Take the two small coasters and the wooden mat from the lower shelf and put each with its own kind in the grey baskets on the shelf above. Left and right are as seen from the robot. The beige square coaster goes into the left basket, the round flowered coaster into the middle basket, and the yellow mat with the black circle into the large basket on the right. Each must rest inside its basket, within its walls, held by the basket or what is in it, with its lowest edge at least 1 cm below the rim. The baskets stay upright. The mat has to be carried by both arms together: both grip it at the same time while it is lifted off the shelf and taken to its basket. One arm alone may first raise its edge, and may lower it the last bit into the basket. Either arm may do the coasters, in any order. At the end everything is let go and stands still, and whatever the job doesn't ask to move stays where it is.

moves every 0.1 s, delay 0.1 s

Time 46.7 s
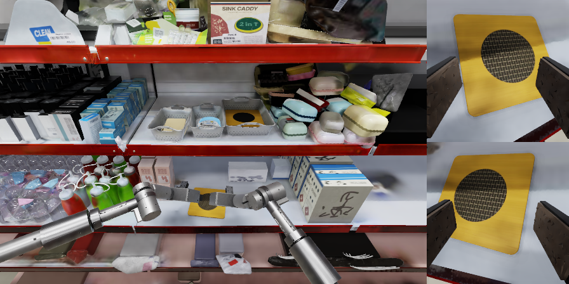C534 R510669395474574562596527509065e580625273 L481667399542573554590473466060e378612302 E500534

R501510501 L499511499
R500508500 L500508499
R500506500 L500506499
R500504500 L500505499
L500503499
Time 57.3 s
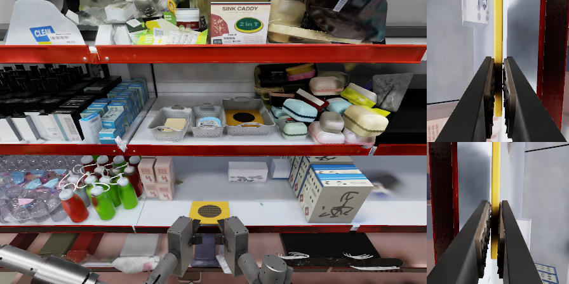C534 R509663368468535588500407537006e620627273 L488663368532535588500593463006e378607308 E500534

R517449474501499500500 L516449473501499500500
R518447478502498500500 L517446477502499500500
R519445485e519495490 L519444484
R519444491502499499500e514495493 L519443490502499500500
R519442496 L520441496
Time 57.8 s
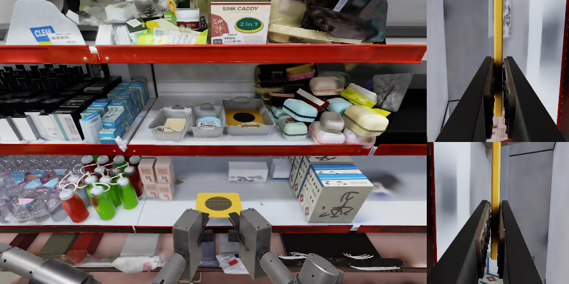C534 R518636356466533588499406535006e631625268 L496635356530533589501594465006e385609309 E500534

R520442499502500500500 L520441499503500500500
R520442500503500500500 L520440500503500500500
R519442500503499500500 L520441499503499500500
R519442500503499500500 L520440499
R519442500e495497514 L520440499502500500500
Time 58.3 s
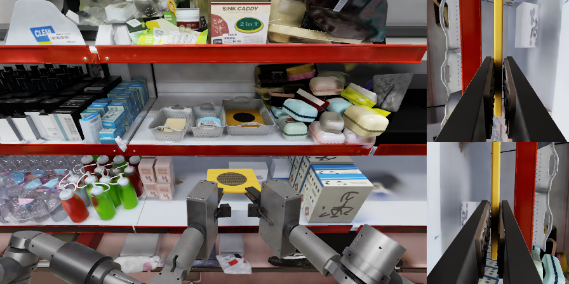C534 R528605355465529589499405531006e636622274 L507605355529529591501595469006e402606314 E500534

R519441501503500499500e489498517 L520440500503500500500
R519441501 L521440500
R518444510502499500500 L521442509502500500500
R518446520503499500500 L520445518503500500500
R515464538 L516462536
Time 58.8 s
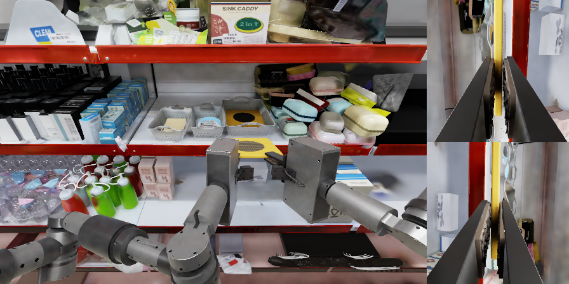C534 R539575358465526590499404527006e631619286 L517575358528526592501596473006e420597321 E500534

R511479552 L512477551
R508493559 L508491558
R505499560 L505498560
R505503561 L504502560
R505502561 L504501560
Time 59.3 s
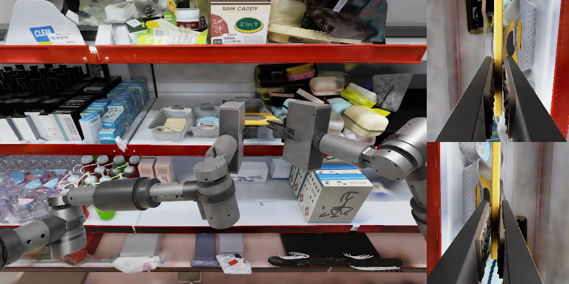C534 R544569386465525590499403526006e633612297 L522569386527525593501597474006e420589327 E500534

R505502560 L504502560
R504502560 L504501561
R504502560 L504501560
R504502560 L505501560
R503501546 L504500546
